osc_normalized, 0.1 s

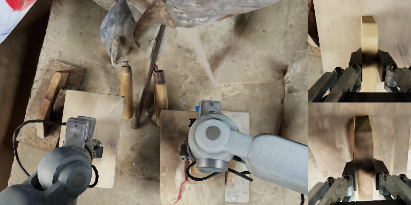R 316 -26 125, 7 3 -100, -6 -100 -3, 21. L 345 243 133, 42 3 -91, -7 -100 -6, 19. Camera 98 65 1189, 32 2 -95, 6 -100 0

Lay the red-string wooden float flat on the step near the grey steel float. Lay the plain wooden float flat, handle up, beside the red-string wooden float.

[-0.083, 0.059, -0.022, 0.008, 0.054, -0.019, 1.00, -0.074, -0.050, -0.030, -0.013, 0.041, 0.015, 1.00]
